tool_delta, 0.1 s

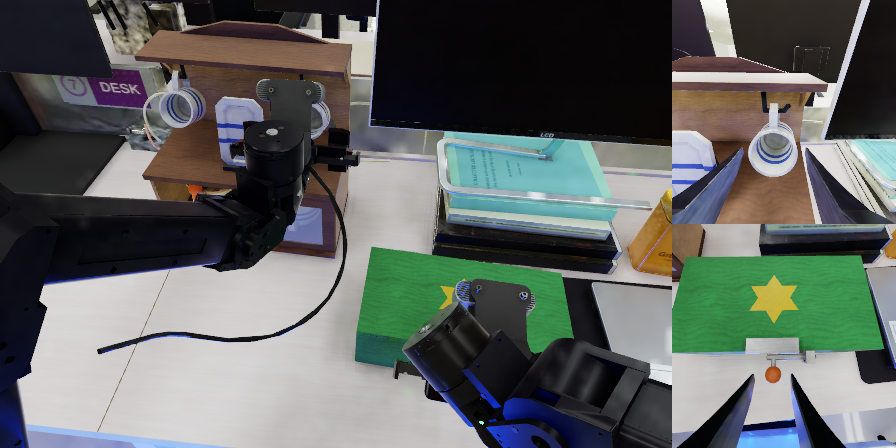R 153 501 248, 11 78 61, 98 1 -19, 36. L -43 383 558, 16 7 99, 99 -1 -16, 72. Camera 607, 0 72 69, 100 0 0

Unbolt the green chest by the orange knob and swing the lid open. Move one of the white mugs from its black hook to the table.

R497499509500499499499 L498501509499499500499
